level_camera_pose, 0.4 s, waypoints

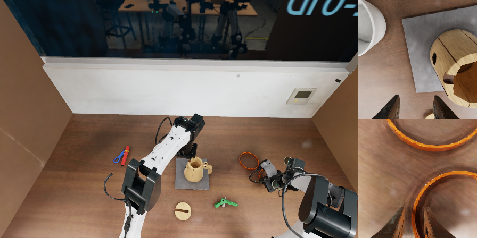R 429 874 368, -22 87 44, 89 0 45, 17. L 23 728 417, -7 99 11, 97 9 -21, 30. Camera 889, 1 75 66, 100 -1 0
R607719342478587544589500545017 L506682354493599511597509479030

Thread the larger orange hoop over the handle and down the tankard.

R608714340478587544589500545018 L476669363506594533598501480030
